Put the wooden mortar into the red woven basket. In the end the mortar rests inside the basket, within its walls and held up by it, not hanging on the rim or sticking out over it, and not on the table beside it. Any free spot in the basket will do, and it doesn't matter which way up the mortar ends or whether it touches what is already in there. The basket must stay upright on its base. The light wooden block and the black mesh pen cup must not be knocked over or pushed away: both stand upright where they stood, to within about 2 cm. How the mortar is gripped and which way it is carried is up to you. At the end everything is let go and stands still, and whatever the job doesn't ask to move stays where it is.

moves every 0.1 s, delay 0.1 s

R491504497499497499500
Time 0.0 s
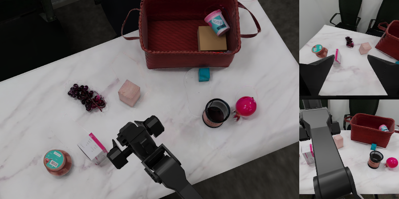C572 R480797319450566556575499567085

R482507494498493499500
R469511490498489498500
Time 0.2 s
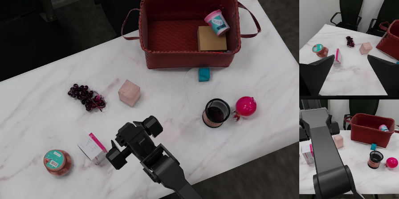C572 R477799317449567553572499570085

R462514487498486497500
R453518484497483496500
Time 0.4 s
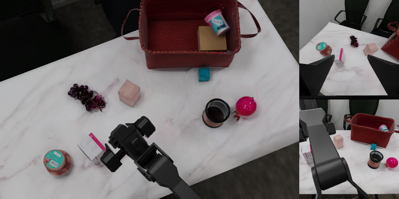C572 R471801316446569549567499574085

R450519483497481496500
R447520482497480496500
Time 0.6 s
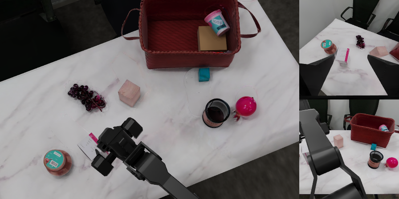C572 R462805313443571541557499582085

R447520483498480496500
R448521484498480495500
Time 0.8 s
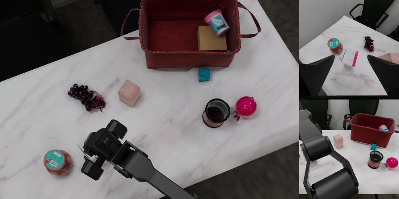C572 R451809309440574531545500589085

R449523484498480495500
R456523487498482495500
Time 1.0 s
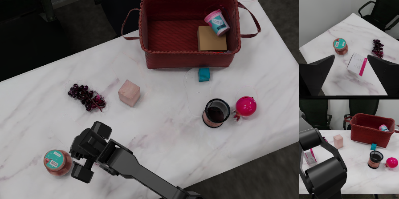C572 R441814306439577521532500595085

R462522490499484496500
R473517494500488497500
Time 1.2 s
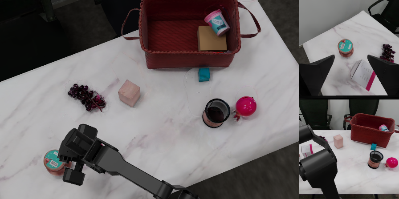C572 R432819303440579512520501598085

R481515496500491498500
R491507498500496499500
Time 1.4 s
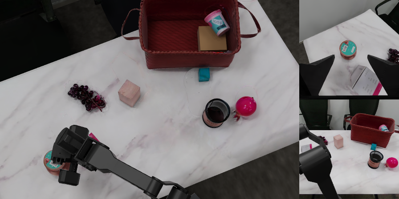C572 R428823302441580507512501599085

R497502499
hold
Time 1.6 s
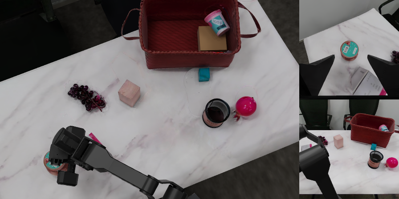C572 R426825302441581505510501600085

R500498501
R500498501
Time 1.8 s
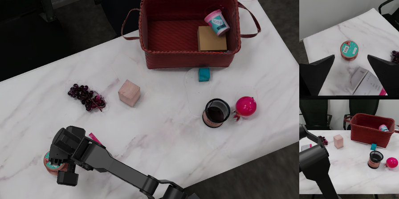C572 R426825302441581505510501600085

hold
hold
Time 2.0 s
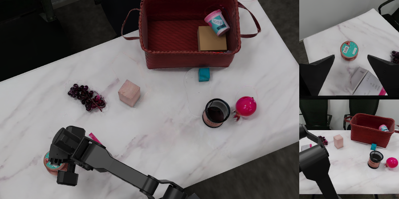C572 R426824302441581505510501600085

hold
R495507499
R489514497
R484524498
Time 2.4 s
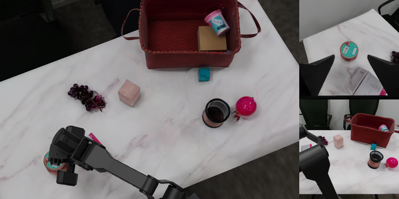C572 R425826302441580506510500600085

R482528501
R483526501
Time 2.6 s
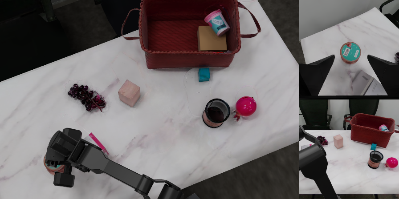C572 R422830301441580505510500600085

R486523501
R490516501
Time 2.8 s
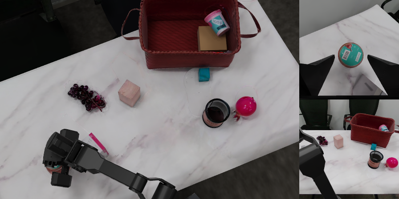C572 R419836302441581505510500600085

R492511501
R496505501500500500460
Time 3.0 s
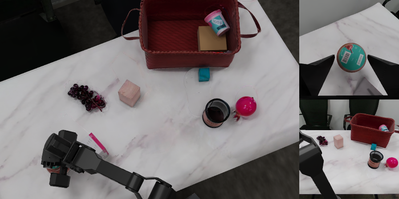C572 R417839302441581505510500600085

R499502500500500500460
R500501500500500500460
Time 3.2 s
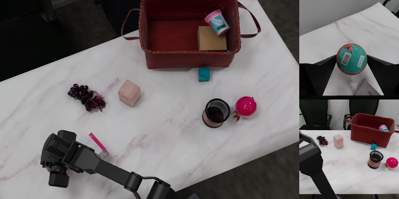C572 R416839302441581505510500600071

R500501500500500500460
R500501500500500500460
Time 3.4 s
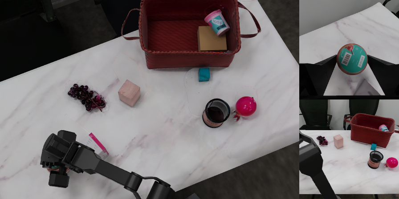C572 R416839302441581505510500600070

R500500500500500500460
hold
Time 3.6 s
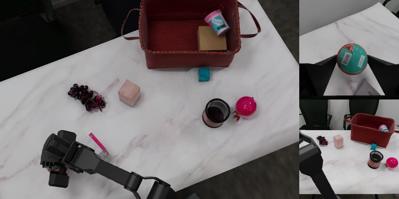C572 R416839302441581505510500600070

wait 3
R500489500500502501490
R501478500500505502490
R502460502500509503490
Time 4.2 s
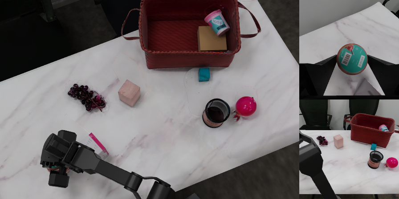C572 R416838302441581506512501599070

R502449503501511504490
R506440506502513505490
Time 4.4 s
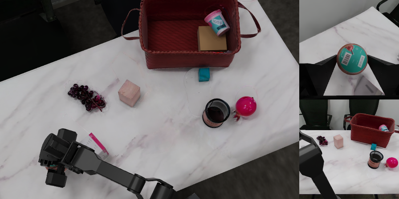C572 R416830302440579511519501598070

R510436509502515506490
R519437516502517506490
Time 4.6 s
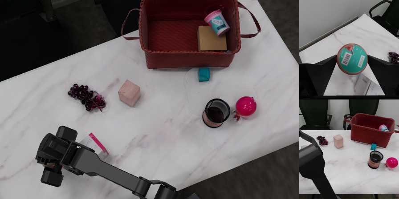C572 R417818304439577517527500596070

R527441522502518506490
R536453530503518506490
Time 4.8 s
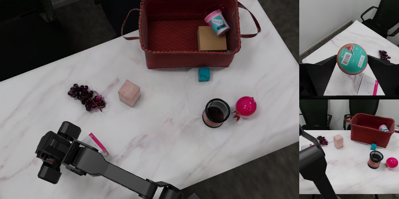C572 R421806307439574526539500592070

R543462534503518506490
R548472538503517505490
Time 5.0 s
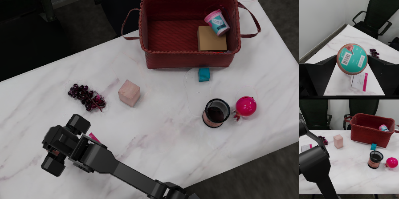C572 R429796313440571535550499587070

R550477540504516505490
R551483540504515504490
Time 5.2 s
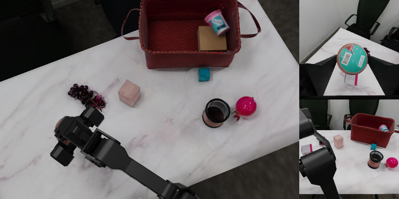C572 R438791321442569544560499580070

R551487540504515504490
R551489540504514504490
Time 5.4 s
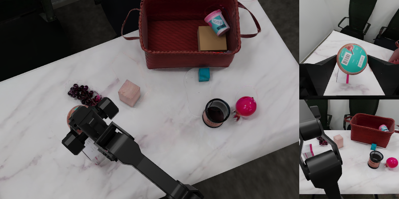C572 R449788330445566552568499573070

R552490541504514504490
R553492541504513503490
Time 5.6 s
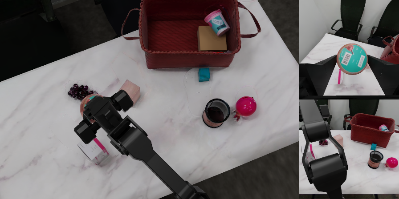C572 R459787338450563559576499565070

R553495540503513503490
R552495540504513503490
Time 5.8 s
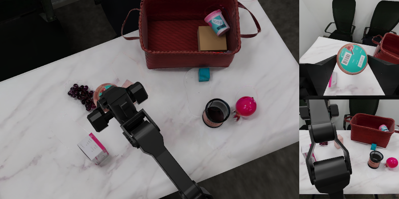C572 R470785346454561565581499558070

R552495540504513503490
R552497541504512502490
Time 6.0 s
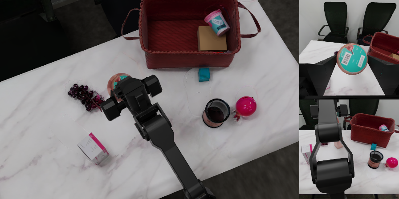C572 R481785355460558571587500550070

R552497541505512502490
R553498541505513502490
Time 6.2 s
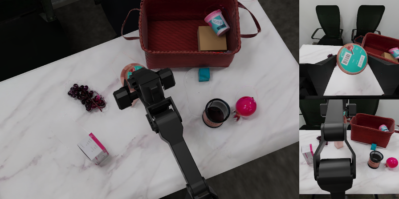C572 R491784363465555575591500542070

R552499541504513501490
R552499541504512501490
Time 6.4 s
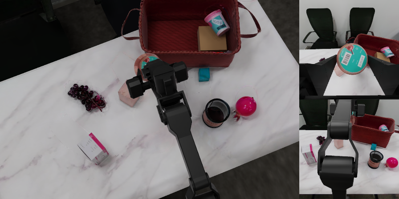C572 R502785371472553580594500534070

R552499541505512501490
R553500541505512501490
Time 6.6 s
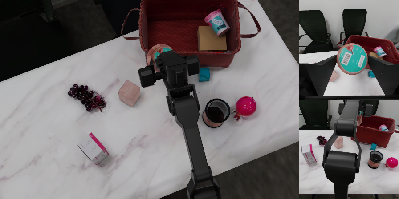C572 R513785380478551583597500526070

R553500541505513501490
R552501540504512501490
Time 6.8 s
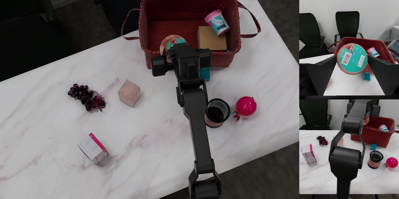C572 R526786390487547587599500515070

R553501540504512500490
R548502537504511500490
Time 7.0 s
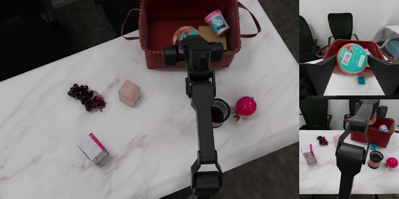C572 R537787398494546589600500507070

R542501532504510500490
R532500524504508500490
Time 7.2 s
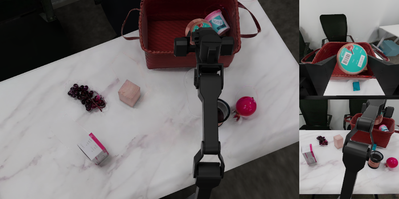C572 R544788403500544590600499501070

R524500519503506500490
R512499510501503500490
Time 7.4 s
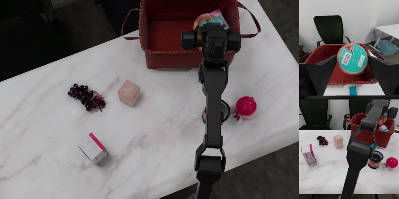C572 R550789408504542591600499496070

R504497503
R500498499
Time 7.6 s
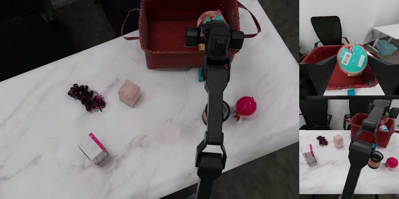C572 R552789410506542591600499494070

R499497500
R501498500
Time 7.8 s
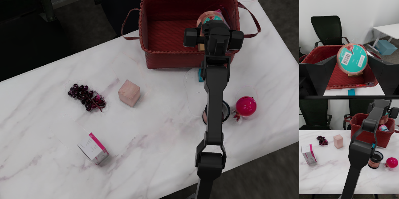C572 R551789410506542591600499494070

R500497500
hold
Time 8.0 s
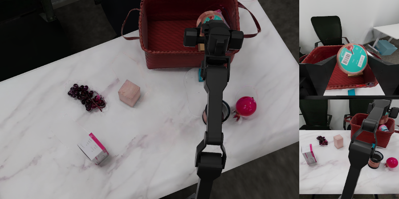C572 R551789410506542591600499494070

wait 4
R501509500498500500490
R501519500496499500490
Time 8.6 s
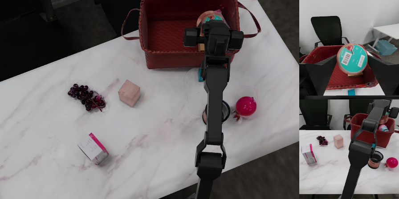C572 R551789410506542591600499494070

R501530501493499501490
R502536501491499501490
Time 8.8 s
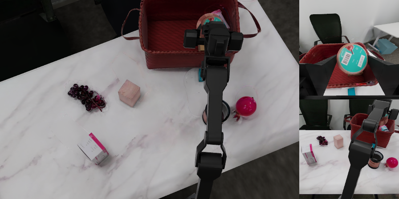C572 R552793410506545589600500494070

R503539501490499500490
R504541502489499500490
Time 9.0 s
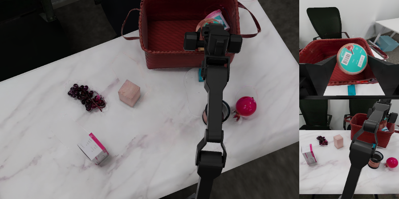C572 R552801410505550586600500495070

R504536502490499500490
R503530502491498501490
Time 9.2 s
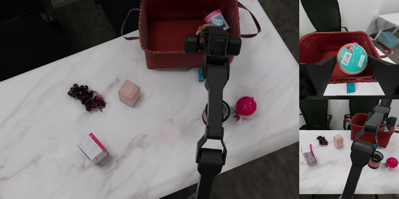C572 R553809410504557582600499495070

R504525502493499501490
R504520501494499500490
